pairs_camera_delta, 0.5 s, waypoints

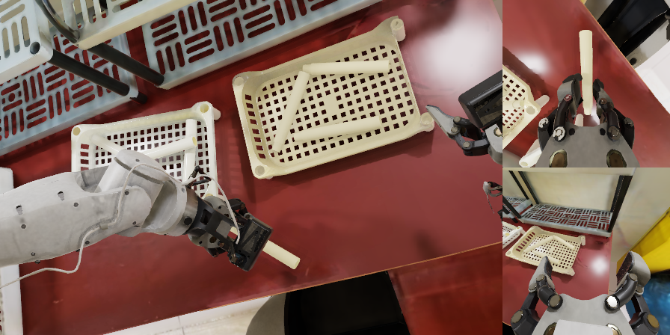R 269 -110 623, -33 -78 54, 82 -52 -25, 120. L 1 117 854, 69 34 64, -47 88 4, 19. Camera 857, -35 -14 -93

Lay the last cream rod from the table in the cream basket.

L: position x=-6 y=-3 z=-17 rotation rx=+0.3 ry=+0.1 rz=-0.1 grip=-19
